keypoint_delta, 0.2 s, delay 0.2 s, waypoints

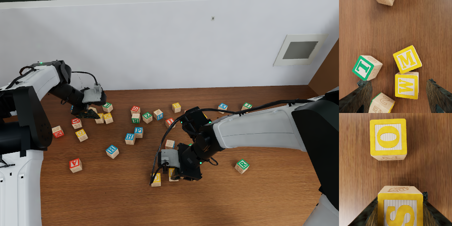R 19 532 274, -50 87 -2, -3 0 100, 29. L -289 509 533, 44 85 27, 8 26 -96, 61. Camera 569, 1 70 72, 100 -1 0

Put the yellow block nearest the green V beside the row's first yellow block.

R497498501498498512498498491 L497501502502498504503501495
